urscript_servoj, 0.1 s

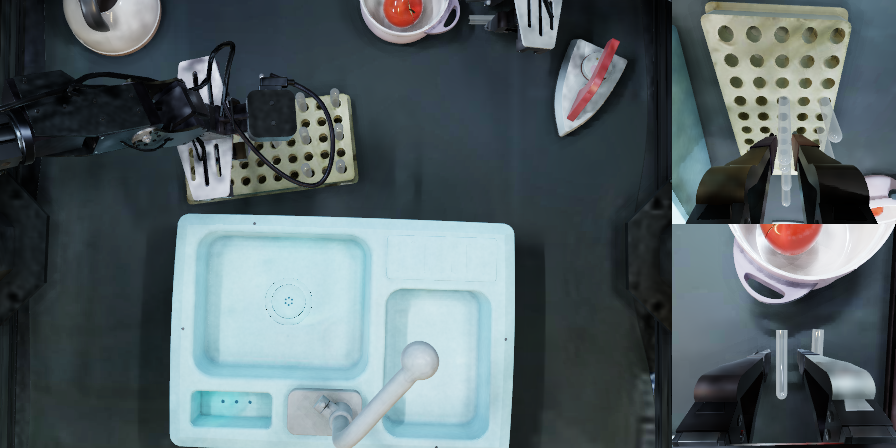R joints -59 17 24 28 40 -79, 312 -197 24, 1 34 -94, 100 1 1, 24. L joints 24 2 34 -8 36 21, 134 116 77, 5 -32 -95, 99 13 1, 8. Camera 3 1 875, 4 0 -100, 1 -100 0
servoj([-1.0259, 0.2979, 0.4228, 0.4842, 0.6991, -1.3703]) # right
rq_move(153) # right
servoj([0.4125, 0.0330, 0.5941, -0.1343, 0.6217, 0.3619]) # left
rq_move(220) # left

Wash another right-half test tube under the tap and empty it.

servoj([-1.0205, 0.3192, 0.4208, 0.4851, 0.6855, -1.3702]) # right
rq_move(149) # right
servoj([0.4445, -0.0333, 0.7406, -0.3043, 0.4165, 0.5391]) # left
rq_move(255) # left
